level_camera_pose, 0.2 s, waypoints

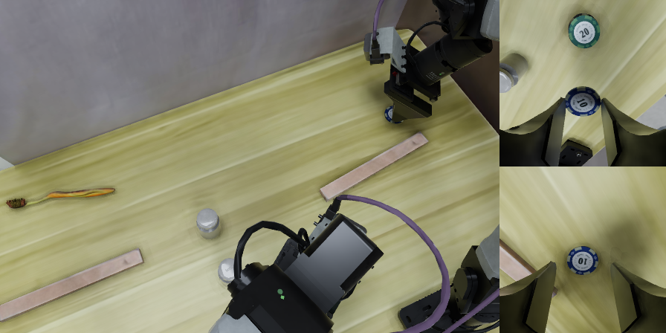R 278 660 452, -48 87 9, 19 1 98, 60. L 56 602 73, 19 94 28, 84 -1 -55, 39. Camera 702, 0 90 43, 100 0 0
R569665363452587509519501598060 L514651268519594528584499445039

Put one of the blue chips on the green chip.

L521652274515595528588500452026
